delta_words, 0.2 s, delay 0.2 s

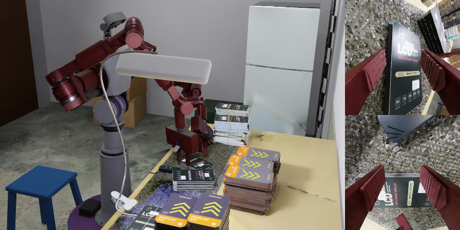R 53 820 1629, 9 99 9, -69 0 72, 44. L 146 814 1715, -3 59 -81, -51 -70 -49, 45. Camera 865, 0 34 94, 100 0 0

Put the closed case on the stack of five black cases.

R right 1 down 10 away 1 tipaway 0 close 1 L left 2 down 3 near 3 tipaway 0 close 1
